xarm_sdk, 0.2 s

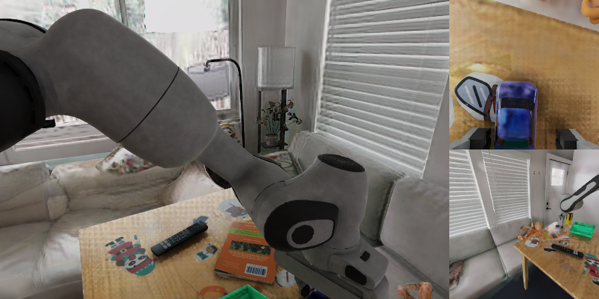R 721 -109 19, 0 1 -100, 43 -90 -1, 54. Camera 430 -427 474, 30 89 -36, 95 -33 -2
arm.set_servo_cartesian([720.6, -108.9, 18.5, -179.5, 0.0, 25.4])
arm.set_gripper_position(585)

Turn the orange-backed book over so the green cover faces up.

arm.set_servo_cartesian([719.5, -108.3, 22.9, -179.8, 0.0, 25.4])
arm.set_gripper_position(603)
